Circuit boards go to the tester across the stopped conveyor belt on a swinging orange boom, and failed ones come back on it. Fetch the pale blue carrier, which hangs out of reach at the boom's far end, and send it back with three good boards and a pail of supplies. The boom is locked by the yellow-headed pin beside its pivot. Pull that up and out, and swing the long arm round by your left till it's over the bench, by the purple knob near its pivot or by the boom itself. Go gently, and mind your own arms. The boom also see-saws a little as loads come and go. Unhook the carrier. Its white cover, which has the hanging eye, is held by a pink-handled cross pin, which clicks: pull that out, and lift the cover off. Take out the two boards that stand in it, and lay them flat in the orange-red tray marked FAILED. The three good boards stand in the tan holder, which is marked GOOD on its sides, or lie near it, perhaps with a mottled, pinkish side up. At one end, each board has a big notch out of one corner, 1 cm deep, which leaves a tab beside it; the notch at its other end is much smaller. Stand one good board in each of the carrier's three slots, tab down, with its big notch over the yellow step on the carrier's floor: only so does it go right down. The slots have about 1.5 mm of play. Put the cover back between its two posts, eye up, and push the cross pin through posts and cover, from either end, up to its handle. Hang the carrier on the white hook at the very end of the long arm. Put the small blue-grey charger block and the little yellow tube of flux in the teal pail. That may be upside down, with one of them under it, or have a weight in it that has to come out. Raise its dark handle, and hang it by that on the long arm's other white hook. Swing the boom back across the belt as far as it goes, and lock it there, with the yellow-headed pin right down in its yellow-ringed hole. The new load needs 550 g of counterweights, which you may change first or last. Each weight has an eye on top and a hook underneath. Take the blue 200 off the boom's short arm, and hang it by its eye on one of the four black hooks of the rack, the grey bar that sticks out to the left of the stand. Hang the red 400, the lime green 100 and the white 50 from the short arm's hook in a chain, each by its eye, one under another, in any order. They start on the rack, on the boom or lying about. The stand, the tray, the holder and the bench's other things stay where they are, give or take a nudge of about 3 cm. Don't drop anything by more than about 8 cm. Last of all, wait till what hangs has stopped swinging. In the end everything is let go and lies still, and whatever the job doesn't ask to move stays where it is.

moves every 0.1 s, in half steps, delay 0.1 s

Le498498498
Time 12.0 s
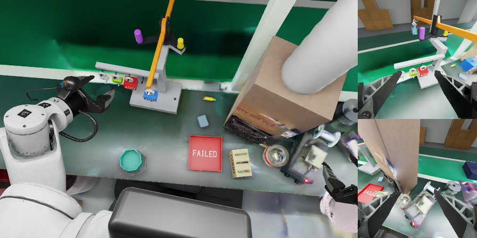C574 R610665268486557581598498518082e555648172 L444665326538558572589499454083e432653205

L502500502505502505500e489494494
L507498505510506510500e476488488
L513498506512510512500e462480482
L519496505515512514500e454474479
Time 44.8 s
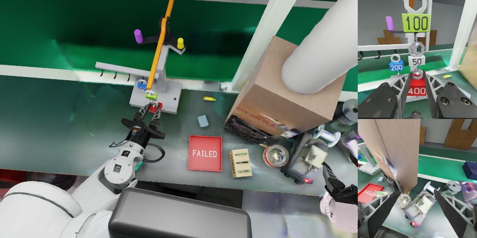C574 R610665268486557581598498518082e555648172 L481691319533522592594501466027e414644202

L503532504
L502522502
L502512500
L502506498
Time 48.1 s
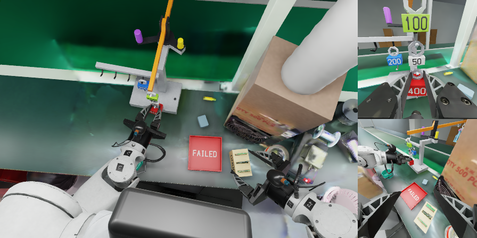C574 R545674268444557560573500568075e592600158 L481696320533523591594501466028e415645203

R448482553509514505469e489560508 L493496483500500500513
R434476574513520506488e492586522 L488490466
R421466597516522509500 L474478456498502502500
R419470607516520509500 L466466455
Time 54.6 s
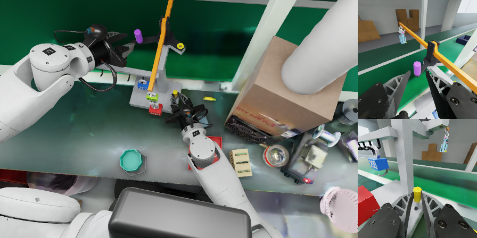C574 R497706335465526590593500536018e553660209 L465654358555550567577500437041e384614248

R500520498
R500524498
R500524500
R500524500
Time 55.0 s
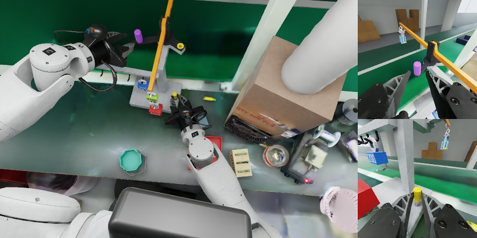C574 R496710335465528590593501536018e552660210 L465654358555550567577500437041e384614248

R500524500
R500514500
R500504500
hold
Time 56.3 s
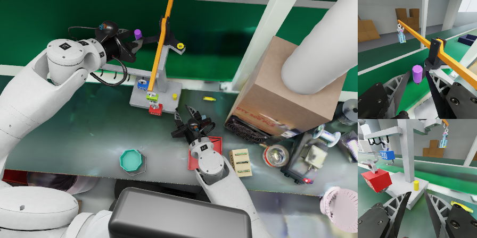C574 R502709323464530588592501538036e559658199 L470660364555550567578500437041e390623254

R573444390488474492500 L502498502500500500474
R570446389488470490500 L500500502500498500480
R569452393488468488500 L500500502500500500480
R565452395490466488500 L500500502502500500480
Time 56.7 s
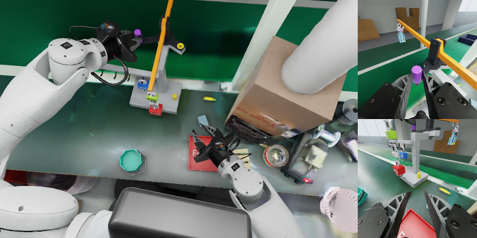C574 R518698297448543574582501557036e585640183 L471660364555550567578500437022e391624254

R556460411490468490500
R544468427490468490500
R532478450494476491500
R523486466497484494500
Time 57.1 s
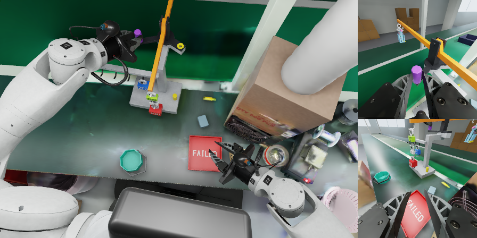C574 R528691281437551559569500573036e603619181 L471660364555550567577500437022e391624254

R509494480498492498500
R503498493
hold
Re495504493
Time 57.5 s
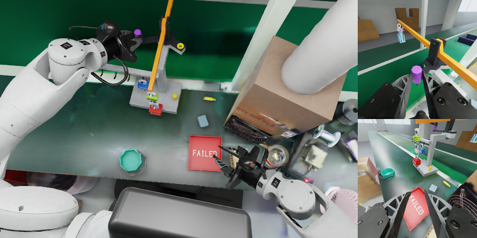C574 R530689277435553554563499577036e607612183 L471660364555550567577500437022e391624254

Re495504493
hold
hold
L500498500
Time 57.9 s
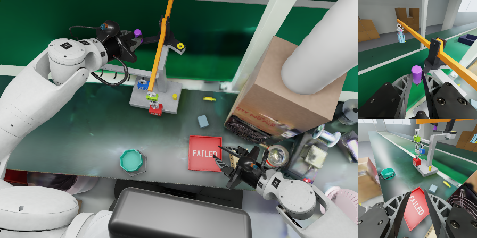C574 R530689277434553554563499577036e607612182 L471660364555550567577500437022e391624254

L502498500
L501500496
L503500491
L506500485
L505500481
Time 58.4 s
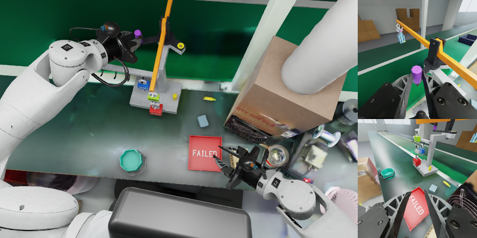C574 R530689277435553554563499577036e607612182 L471660364554550568578501437022e391624253

L508500478
L510500478
L514500473
L515500471
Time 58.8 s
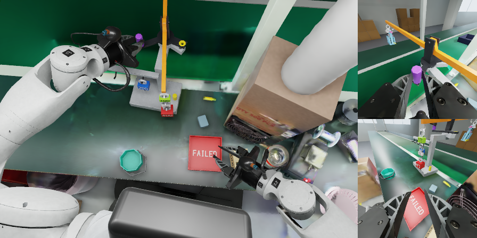C574 R530689277435553554563499577036e607612182 L472660360554550568578501438022e390623251

L519500470
L524500472
L527500471
L533500470
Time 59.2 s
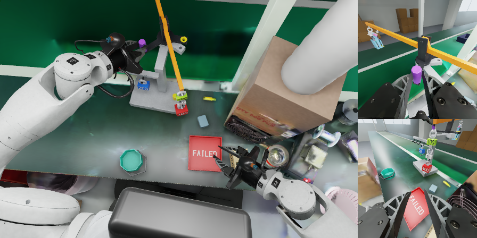C574 R530689277435553554563499577036e607612182 L475660355553550568578501438022e389624249

L539500469
L544500470
L548500473
L549500477
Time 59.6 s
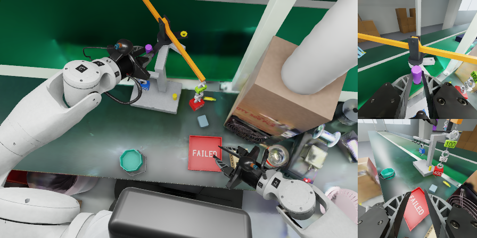C574 R530689277435553554563499577036e607612182 L480660351553550569579502438022e390626249

L548500484
L547498488
L542498497
L541498501
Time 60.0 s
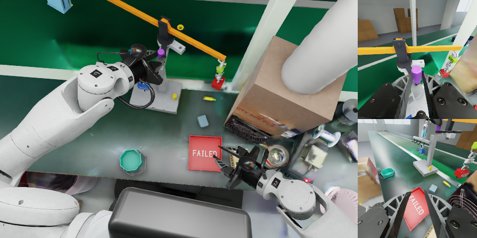C574 R530689277435553554563499577036e607612182 L489660347555550567578500437022e394631250

L539498505
L538498508
L535498512
L533498513
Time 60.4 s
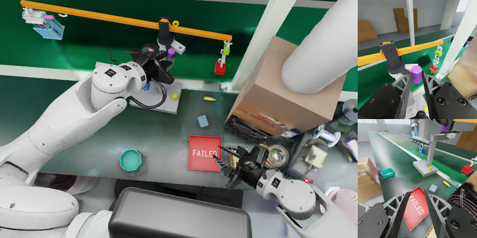C574 R530689277435553554563499577036e607612182 L497660348555550567578500437022e400637253

L529498515
L527498516
L523498516
L521498517e513498526
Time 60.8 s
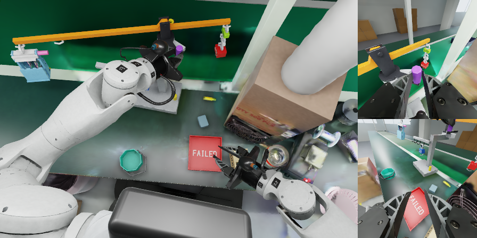C574 R530689277435553554563499577036e607612182 L503660351555550567578500437022e406640257

L517498515e508494525
L513498514
L510498510
L508498511
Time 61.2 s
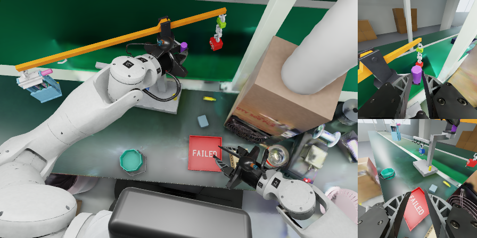C574 R530689277435553554563499577036e607612182 L507660353555550567578500437022e408640261

L505500507
L503500506
L500500502500500500516
L500500502500500500516e495492507
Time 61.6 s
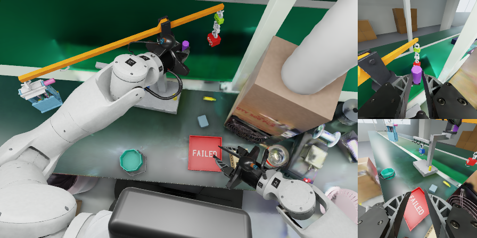C574 R530689277435553554563499577036e607612182 L508660354555550567578500437022e410640262

L500500502500500500513e495492507
hold
hold
hold
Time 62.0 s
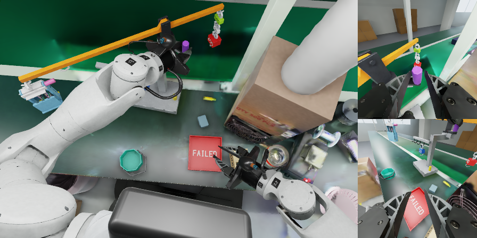C574 R530689277435553554563499577036e607612182 L508660355555550568578500437036e409639263

hold
hold
hold
hold
